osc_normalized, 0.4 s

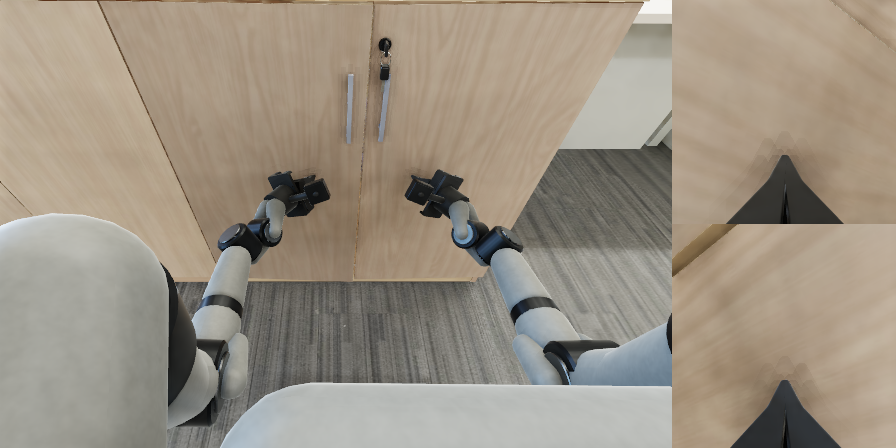R 671 -122 -366, 86 50 -12, 35 -40 85, 0. L 669 124 -367, 85 -50 -13, -36 -38 -85, 0. Base. Camera 67 61 135, 67 0 -74, 1 -100 0

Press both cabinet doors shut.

[-0.005, 0.007, -0.027, -0.010, 0.018, 0.005, 1.00, -0.003, -0.011, -0.015, 0.005, 0.006, -0.004, 1.00, 0.000, 0.000, 0.000]
